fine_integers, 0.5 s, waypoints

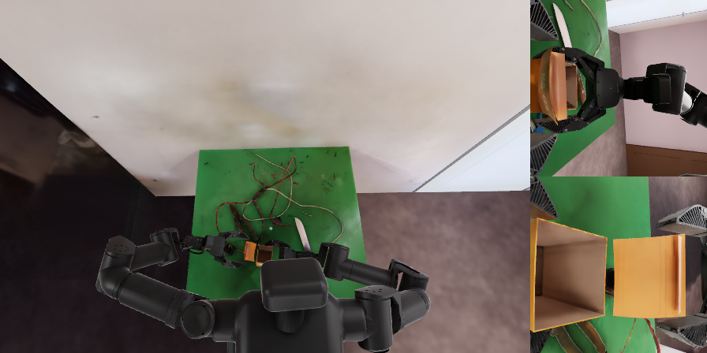R 220 77 72, 7 82 -57, 100 -8 0, 97. L 224 130 172, -10 -95 -28, -99 12 -3, 95. Camera 49 49 1361, 39 2 -92, 1 -100 -1
21962,7749,7162,-17131,-15823,-9064,9731,22372,12998,17172,13061,-14997,10110,9486

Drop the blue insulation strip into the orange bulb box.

21777,1467,9153,-17249,-15875,-8916,9937,22981,17270,18735,13116,-14969,10116,9606
